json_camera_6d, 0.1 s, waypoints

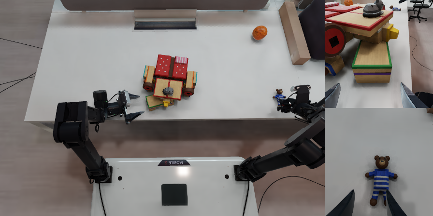R 583 -36 922, -7 -40 91, 100 -9 4, 44. L -110 -16 935, 93 -16 34, 28 89 -35, 82. Camera 907, 1 -36 -93
{"right": {"position": [0.583, -0.036, 0.922], "rotation": [-0.065, -0.911, -0.407, 0.995, -0.089, 0.041], "gripper": 0.044}, "left": {"position": [-0.110, -0.016, 0.935], "rotation": [0.251, -0.423, -0.871, 0.285, 0.892, -0.351], "gripper": 0.082}}

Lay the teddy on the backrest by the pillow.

{"right": {"position": [0.589, -0.034, 0.929], "rotation": [-0.063, -0.911, -0.408, 0.995, -0.091, 0.048], "gripper": 0.043}, "left": {"position": [-0.110, -0.015, 0.936], "rotation": [0.257, -0.419, -0.871, 0.288, 0.893, -0.345], "gripper": 0.083}}
